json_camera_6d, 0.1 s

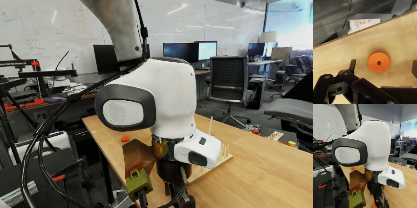R 45 252 364, 6 95 30, -25 -28 93, 84. Camera 371, -6 -95 -30
{"arm": {"position": [0.045, 0.252, 0.364], "rotation": [-0.967, 0.129, -0.220, -0.248, -0.278, 0.928], "gripper": 0.084}}

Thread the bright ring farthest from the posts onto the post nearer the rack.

{"arm": {"position": [0.046, 0.254, 0.365], "rotation": [-0.967, 0.127, -0.219, -0.247, -0.278, 0.928], "gripper": 0.084}}
